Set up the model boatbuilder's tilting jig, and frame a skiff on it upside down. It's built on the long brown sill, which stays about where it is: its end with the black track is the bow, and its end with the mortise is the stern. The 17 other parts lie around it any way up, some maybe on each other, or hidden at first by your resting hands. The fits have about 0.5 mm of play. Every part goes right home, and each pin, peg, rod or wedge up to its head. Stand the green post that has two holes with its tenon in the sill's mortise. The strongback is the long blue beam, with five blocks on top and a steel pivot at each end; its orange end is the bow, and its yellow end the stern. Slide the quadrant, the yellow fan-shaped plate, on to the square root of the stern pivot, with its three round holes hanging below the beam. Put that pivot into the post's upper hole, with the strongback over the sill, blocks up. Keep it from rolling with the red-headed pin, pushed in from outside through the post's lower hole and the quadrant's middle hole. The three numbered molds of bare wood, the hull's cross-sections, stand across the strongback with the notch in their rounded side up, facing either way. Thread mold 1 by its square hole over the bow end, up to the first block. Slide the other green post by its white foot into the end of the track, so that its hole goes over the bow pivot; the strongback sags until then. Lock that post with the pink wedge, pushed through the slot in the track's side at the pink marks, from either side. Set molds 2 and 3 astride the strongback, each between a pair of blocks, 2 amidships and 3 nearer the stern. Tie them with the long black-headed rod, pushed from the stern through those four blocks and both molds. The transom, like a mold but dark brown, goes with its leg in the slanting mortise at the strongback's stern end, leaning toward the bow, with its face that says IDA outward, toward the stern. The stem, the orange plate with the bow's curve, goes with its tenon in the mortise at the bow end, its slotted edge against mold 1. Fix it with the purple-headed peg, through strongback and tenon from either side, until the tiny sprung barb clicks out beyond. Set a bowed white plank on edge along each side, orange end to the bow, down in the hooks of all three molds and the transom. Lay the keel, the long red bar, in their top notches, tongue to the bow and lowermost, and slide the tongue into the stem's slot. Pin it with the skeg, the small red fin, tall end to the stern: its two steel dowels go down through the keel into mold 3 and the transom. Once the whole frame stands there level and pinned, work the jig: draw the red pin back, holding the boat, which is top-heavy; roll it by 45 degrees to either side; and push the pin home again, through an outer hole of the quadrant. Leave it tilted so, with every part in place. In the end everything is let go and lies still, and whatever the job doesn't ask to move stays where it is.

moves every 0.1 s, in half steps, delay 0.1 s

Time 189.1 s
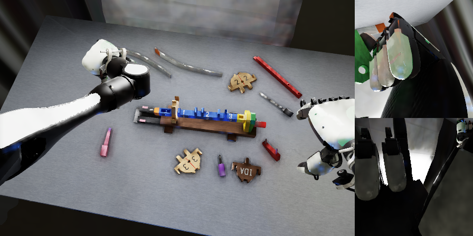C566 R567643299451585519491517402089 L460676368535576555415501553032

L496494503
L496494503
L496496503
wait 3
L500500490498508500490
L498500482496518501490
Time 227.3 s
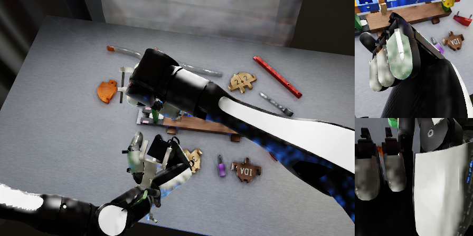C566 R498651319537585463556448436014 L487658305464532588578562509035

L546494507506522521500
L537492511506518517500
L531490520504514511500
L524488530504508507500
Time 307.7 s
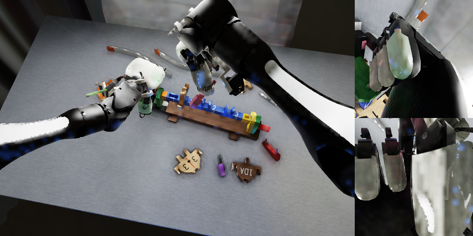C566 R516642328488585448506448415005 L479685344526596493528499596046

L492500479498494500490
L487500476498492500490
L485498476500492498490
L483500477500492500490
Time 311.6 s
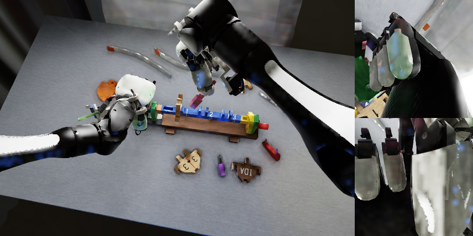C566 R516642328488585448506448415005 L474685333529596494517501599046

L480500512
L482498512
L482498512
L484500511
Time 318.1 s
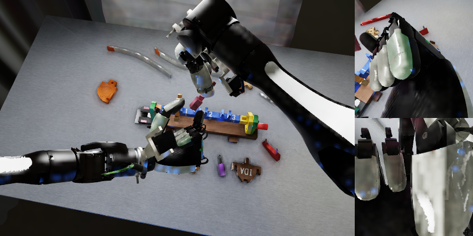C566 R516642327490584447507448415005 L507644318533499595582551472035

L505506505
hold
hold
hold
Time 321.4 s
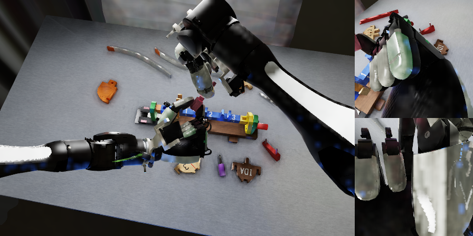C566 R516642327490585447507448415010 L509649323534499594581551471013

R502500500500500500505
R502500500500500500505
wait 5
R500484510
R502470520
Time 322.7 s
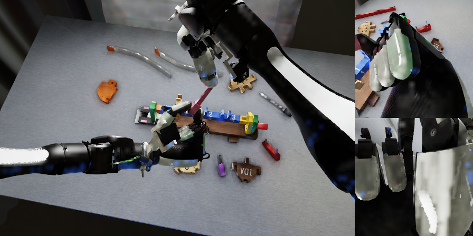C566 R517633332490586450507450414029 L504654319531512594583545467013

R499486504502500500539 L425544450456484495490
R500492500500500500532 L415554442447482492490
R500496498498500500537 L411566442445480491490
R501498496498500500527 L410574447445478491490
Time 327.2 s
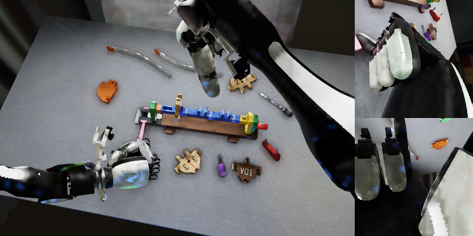C566 R517632330490585448507448415089 L473687309511575565599499484013

L499506494
L499506494
L499506494
L499506494
L499506494
L499506494
L499506494
L499506494
L499506494
L499506494
L499508494
L499508494
L499508494
L499508494
L499508494
L499508494
L499508494
L499508494
L499508494
L499508494
L499508494
L499508494
L499508494
L499508494
L499508494
L499510496
L499510496
L500510498
L500510498
L500510500
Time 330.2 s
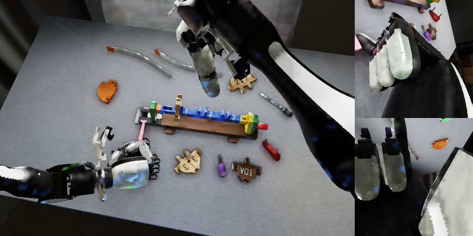C566 R517632330490585448507448415089 L473687309511575565599499484013

L498510502
L499510504
L499510506
L502510518
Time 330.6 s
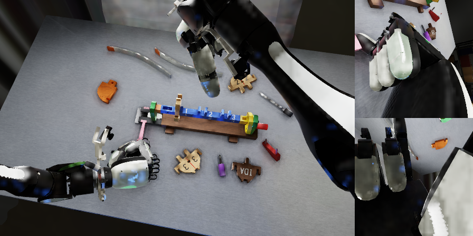C566 R517632330490585448507448415089 L473687309512576564599498483013

L502508530
L499508525
L500500500500500500491
L500500500
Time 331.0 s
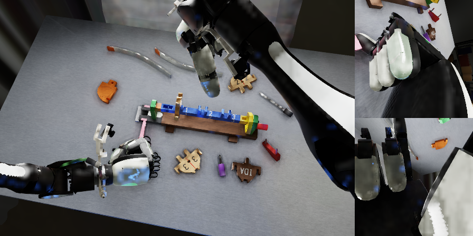C566 R517632330490585448507448415089 L473687310512576564598498483013

L498502490
L498500490
L498500490
L498500490
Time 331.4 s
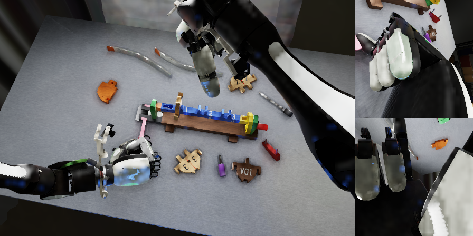C566 R517632330490585448507448415089 L473687310512575565599499483013

L498500492
L497498486
L496496480
L499496484
L501498484490500500491
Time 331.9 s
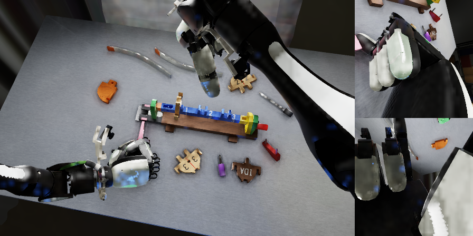C566 R517632330490585448507448415089 L472687309511576564599499484013

L500498482484498501491
L500498482484498501491
L502500481486500503491
L504500487490500502491
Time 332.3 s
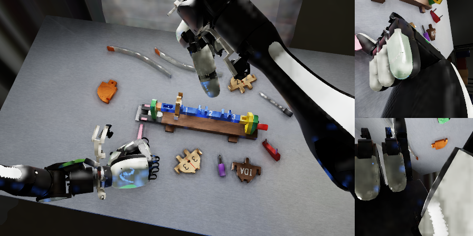C566 R517632330490585448507448415089 L472687307508582557599499487013

L504500489
L504500489498502498524
L504500491498502498524
L504500491498502500518
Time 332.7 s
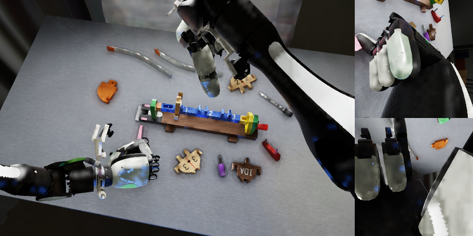C566 R517632330490585448507448415089 L473686307509582556599498487021

L500502492498502500512
L499504494498502502508
L497504496498500502506
L497504496498500502506
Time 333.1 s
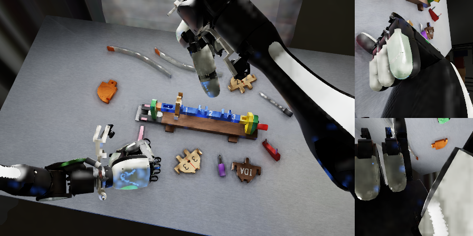C566 R517632330490585448507448415089 L473686306510582556599498486026

L497504496498500500505
L498504498500500500505
L498504498500500502505
L500502498498500500505
L498502498498500500505
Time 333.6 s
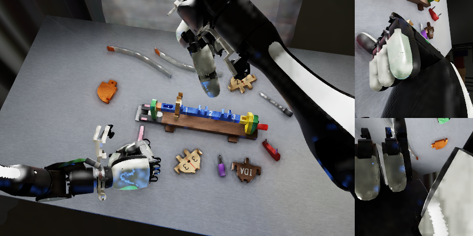C566 R517632330490585448507448415089 L473686306510582556599498486026

L498502498500500500505
L500502498500500500505
L500502498500500500505
L498504500494496501505
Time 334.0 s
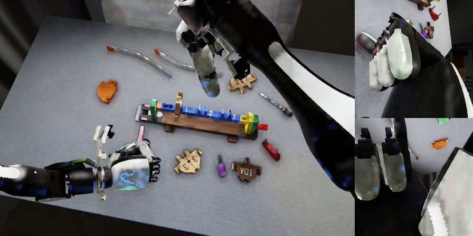C566 R517632330490585448507448415089 L473686306510583556599498486026

L496504501489492504505
L496506503487490505505
L496506503489492506505
L496508501493496504505
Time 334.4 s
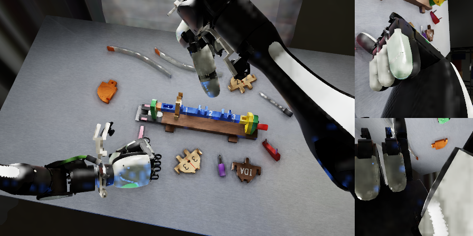C566 R517632330490585448507448415089 L473686306507586550600498491026

L498508500496498503505
L498508500498498502505
L498508498498498502505
L498508498498498502505
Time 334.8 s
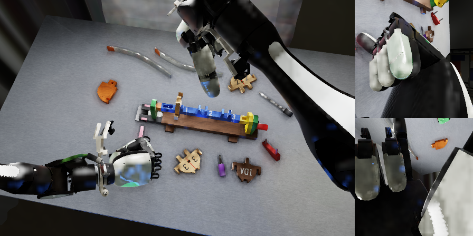C566 R517632330490585448507448415089 L473686306506587550600498491026

L498508498498498502505
L498508498498500502505
L498508498498500502505
L498508498498500502505
L498508498498500502505
L498508500498500502505
L498508500498498502505
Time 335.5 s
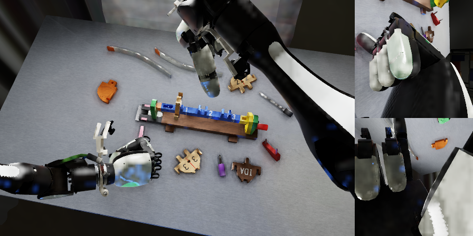C566 R517632330490585448507448415089 L473686306506586550600498491027

L498508500498498502505
L498508498498498502505
L498508498498498502505
L498508498498500502505
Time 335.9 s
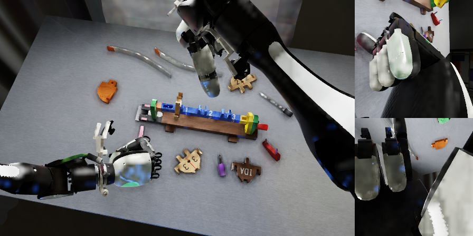C566 R517632330490585448507448415089 L473686306506587550600498491027

L498508498498500502471
L498508498498500502471
L504506499498500502484
L510504498500500500489
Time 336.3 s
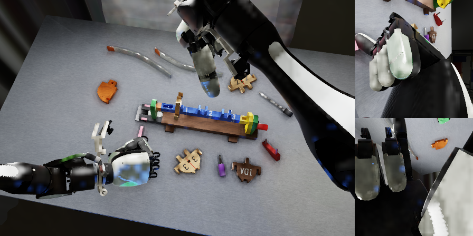C566 R517632330490585448507448415089 L471687307504587549600500492014

L510504498500500498489
L509504496500502498489
L508502498
L508502498
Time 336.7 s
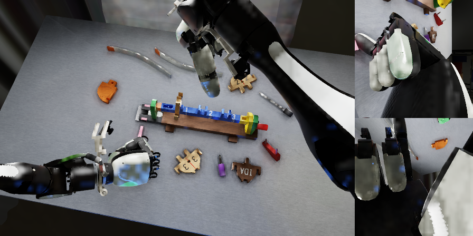C566 R517632330490585448507448415089 L471687307504587549600500492014

L508498498
L508496498
L508494498
L508490498
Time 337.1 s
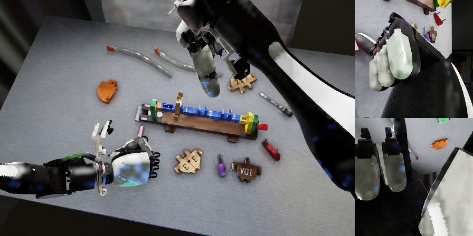C566 R517632330490585448507448415089 L471687307504587549600500492014

L508490498
L508490500
L508490500
L509490502
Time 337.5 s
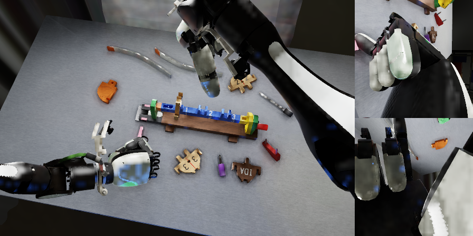C566 R517632330490585448507448415089 L471687306503588548600500492014

L509490502
L509490502
L509490502
L507492503
L507492503
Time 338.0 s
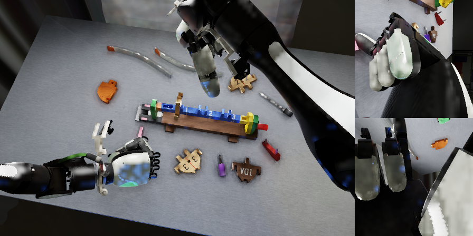C566 R517632330490585448507448415089 L471687306503588548600501492014

L507492503
L505492503
L505494503
L503494505
L501496504
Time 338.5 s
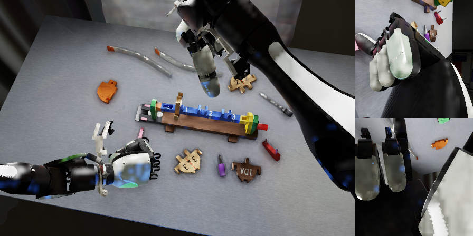C566 R517632330490585448507448415089 L471687306504588548600500492014

L501496504
L501498504
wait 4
L500498508
L501496514500504498490
L500494520502506498490
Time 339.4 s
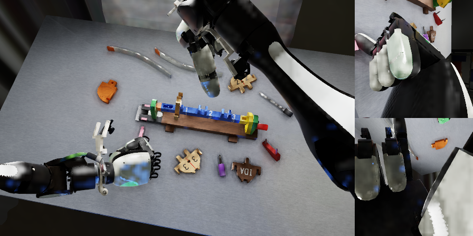C566 R517632330490585448507448415089 L472686307505588547600499491014

L498494523504506497490
L499496515
L499498506
hold
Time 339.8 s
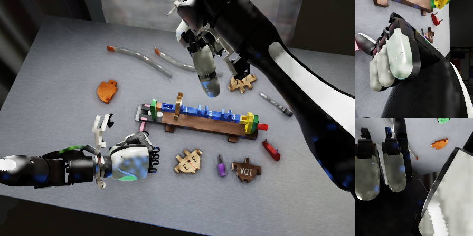C566 R517632330490585448507448415089 L472685310507587549599498488014

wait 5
L500500502
L501502504
L499502506
L501502504498502500490
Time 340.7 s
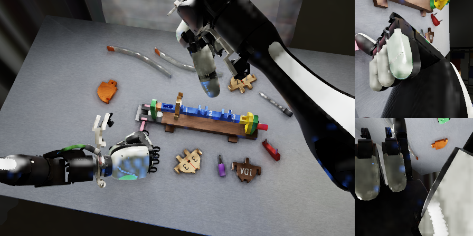C566 R517632330490585448507448415089 L472685310507587549599498488014

L501500506
L502500508
L502500518
L503500526
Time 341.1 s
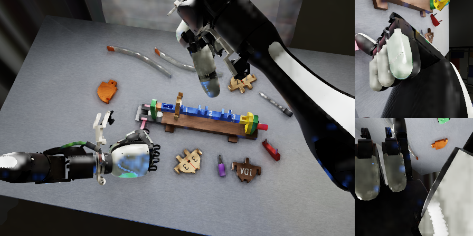C566 R517632330490585448507448415089 L472685312509588547599497487014

L502500520
L500500510
L499500506
L499500504
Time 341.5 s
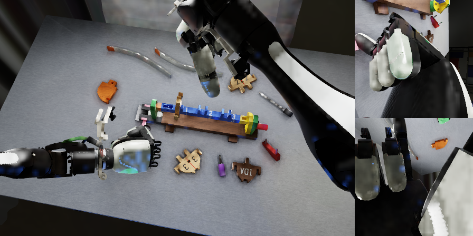C566 R517632330490585448507448415090 L473685314509588547599498487014

L499500504
L499500504
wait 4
L499500506
L500500510
L501500514
L499498515
L500500508
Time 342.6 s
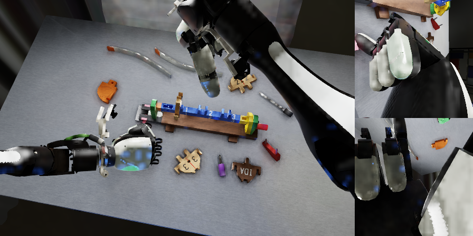C566 R517632330490585448507448415090 L473686316508588547599497487014

L500500510
L502500510500500502490
L502498510
L501498506
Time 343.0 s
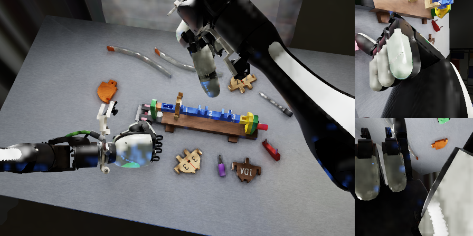C566 R517632330490585448507448415090 L473686318507588548599499488014

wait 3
L501500496
hold
hold
L500500502
L500500508
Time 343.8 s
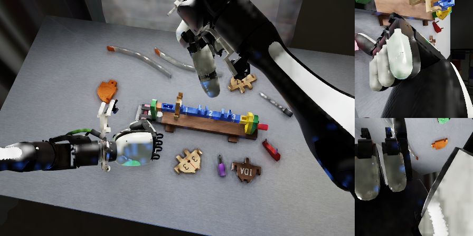C566 R517632330490585448507448415090 L473686318507588547599499487014

L503498514500502500490
L503498516
L504498518
L504498520502500500490
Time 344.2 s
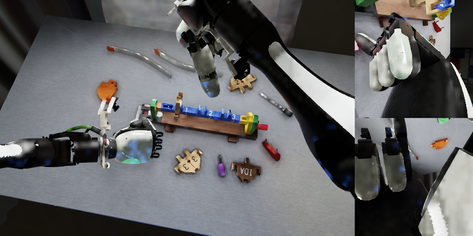C566 R517632330490585448507448415090 L474686320508588546599499486014

L504498520
L503496524
L503496524504500499490
L501494526
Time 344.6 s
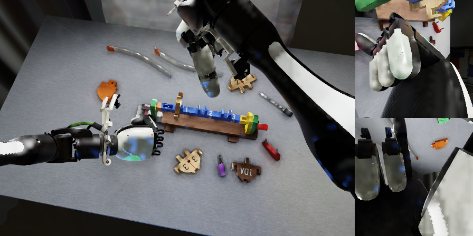C566 R517632330490585448507448415090 L474686322508588546599499485014

L502494520
L500494512
L502494510
L502494508
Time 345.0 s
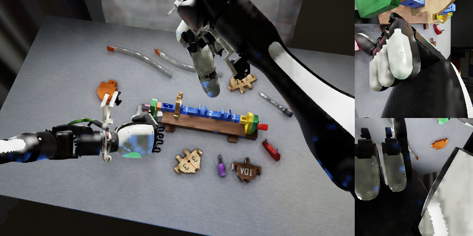C566 R517632330490585448507448415090 L474686324508588547599499485014

L502494508
L502494508
L502494508
L499494506
L501494504
L501494504
L501496504
L501496504
L501496504
L501496504
L501496504
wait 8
L500498500500500498516
L500498500500500498516
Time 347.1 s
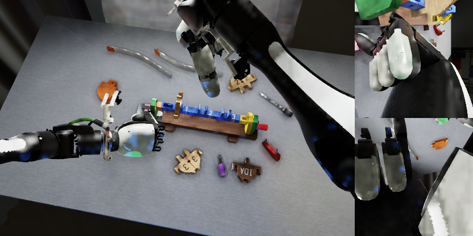C566 R517632330490585448507448415090 L475684325509587549599498485015

L500498500500500498513
L493520487493500505508
L494530481491500508506
L500522482495502503505
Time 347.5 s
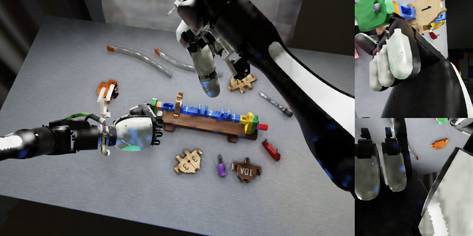C566 R517632330490585448507448415090 L474683327509586550599498486020

L504512487496502501505
L501508494
hold
hold
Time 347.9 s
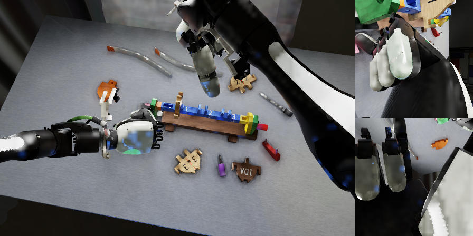C566 R517632330490585448507448415090 L474685325509587548599498485021

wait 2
R510512510504502499500 L497484496
R521522522508504498500 L496468493
R540540535514506499500 L496456491502500500513
R551552543518508498500 L495452495502498500513
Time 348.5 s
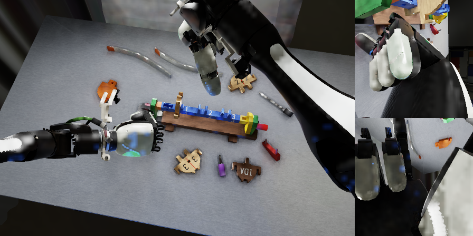C566 R519635334489588453505453412090 L475681323510588547599498484023

R568568556524510497500 L495462497502498500527
R576576564528512498500 L498468500502500500524
R583584567533512500496 L496480503502500500534
R587588568535510499500 L499484504502500500528
